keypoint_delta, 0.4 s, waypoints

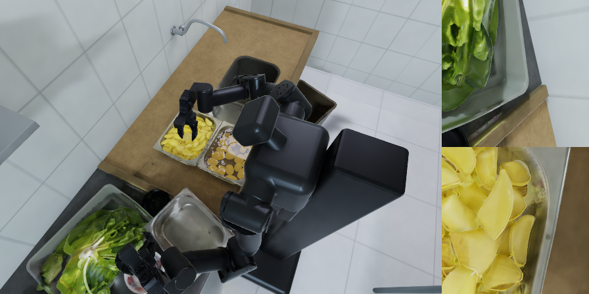R -177 1143 724, -7 97 -24, -97 -1 24, 52. L -350 1039 176, -55 57 62, 75 0 66, 103. Camera 1281, 0 86 50, 100 0 0

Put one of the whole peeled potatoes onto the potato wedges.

R480504510486500494501499499
